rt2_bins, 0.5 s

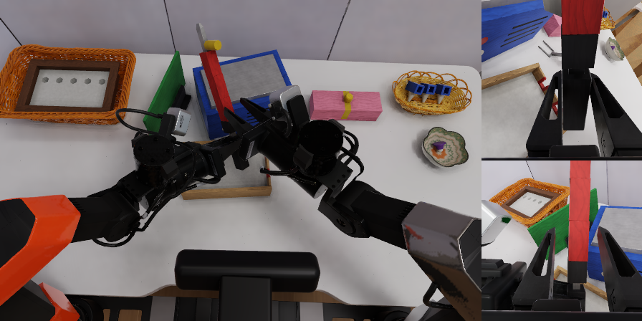R 350 18 228, 71 70 -12, 66 -71 -25, 35. L 325 23 151, 65 -71 -27, -43 -63 65, 22. Camera 18 8 744, 41 0 -91, 4 -100 2

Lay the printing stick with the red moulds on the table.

0 137 136 131 130 126 127 156 128 128 128 112 146 133 255
